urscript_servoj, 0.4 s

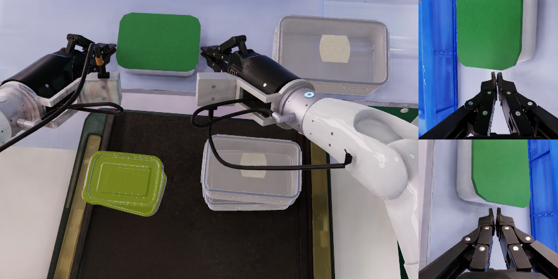R joints 85 -78 -50 55 -115 -39 5, 698 68 339, 63 58 -51, 61 2 79, 0. L joints -78 45 46 -75 115 40 -11, 689 244 337, 80 -30 -53, -56 -4 -83, 0. Camera 228 20 1060, 38 4 -92, 10 -100 0
servoj([1.4868, -1.3558, -0.8691, 0.9636, -1.9984, -0.6771, 0.0798]) # right
rq_move(255) # right
servoj([-1.3601, 0.7774, 0.8061, -1.3086, 2.0135, 0.6901, -0.1854]) # left
rq_move(255) # left

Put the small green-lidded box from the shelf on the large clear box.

servoj([1.5403, -1.3651, -0.9755, 0.9770, -2.0131, -0.6477, 0.1953]) # right
servoj([-1.3860, 0.8016, 0.8066, -1.3614, 2.0914, 0.7469, -0.2743]) # left
